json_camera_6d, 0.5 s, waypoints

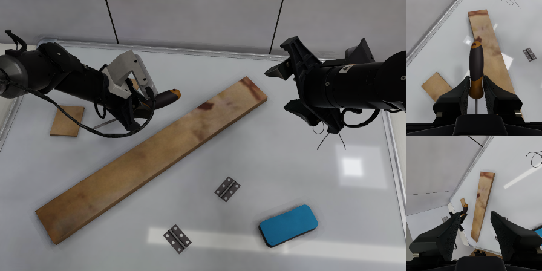R 135 -79 585, -44 -10 89, 54 76 36, 63. L -124 -60 731, 53 22 82, 44 76 -49, 26. Camera 704, 0 -49 -87
{"right": {"position": [0.135, -0.079, 0.585], "rotation": [0.713, -0.643, 0.280, 0.544, 0.759, 0.359], "gripper": 0.063}, "left": {"position": [-0.124, -0.060, 0.731], "rotation": [0.727, -0.617, -0.302, 0.440, 0.756, -0.485], "gripper": 0.026}}

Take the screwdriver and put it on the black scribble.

{"right": {"position": [0.132, -0.080, 0.591], "rotation": [0.712, -0.643, 0.280, 0.543, 0.759, 0.360], "gripper": 0.062}, "left": {"position": [0.004, -0.059, 0.672], "rotation": [0.451, -0.891, -0.060, 0.579, 0.343, -0.740], "gripper": 0.000}}
